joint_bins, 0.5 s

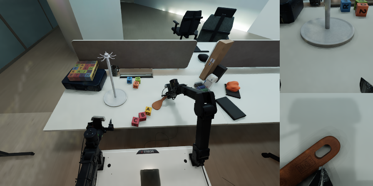R joints 9 121 89 -31 1 -1, 497 -227 15, 42 6 -90, 15 -99 0, 0. L joints 1 3 0 -10 5 3, 239 289 95, 96 -8 -28, -9 -100 -2, 88. Camera -123 72 783, 66 -4 -75, -4 -100 2

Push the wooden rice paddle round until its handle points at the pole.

145 166 191 106 128 127 0 128 128 128 128 128 128 255
